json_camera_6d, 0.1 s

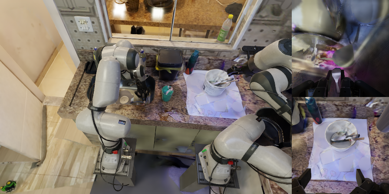R 504 -118 905, 4 15 99, 100 7 -5, 89. L -17 22 1396, 15 89 43, 96 -23 15, 21. Camera 1241, -1 -57 -82
{"right": {"position": [0.504, -0.118, 0.905], "rotation": [0.075, -0.987, 0.143, 0.996, 0.068, -0.053], "gripper": 0.089}, "left": {"position": [-0.017, 0.022, 1.396], "rotation": [-0.236, -0.386, 0.892, 0.961, -0.231, 0.154], "gripper": 0.021}}

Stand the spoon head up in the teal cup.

{"right": {"position": [0.504, -0.118, 0.905], "rotation": [0.075, -0.987, 0.143, 0.996, 0.068, -0.054], "gripper": 0.089}, "left": {"position": [-0.017, 0.020, 1.393], "rotation": [-0.235, -0.396, 0.888, 0.962, -0.228, 0.153], "gripper": 0.000}}
